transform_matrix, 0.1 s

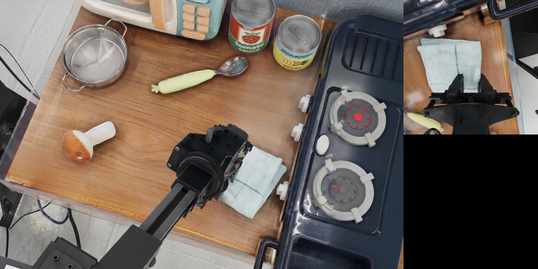R 272 -53 46, -1 1 -100, -96 27 1, 27. Camera 84 -92 771, 32 11 -94, 32 -95 0
matrix: -0.267 -0.964 -0.009 0.272 -0.964 0.267 0.013 -0.053 -0.011 0.012 -1.000 0.046; gripper: 0.027

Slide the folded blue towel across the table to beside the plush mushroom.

matrix: -0.249 -0.968 0.018 0.275 -0.968 0.249 -0.002 -0.049 -0.002 -0.018 -1.000 0.055; gripper: 0.000
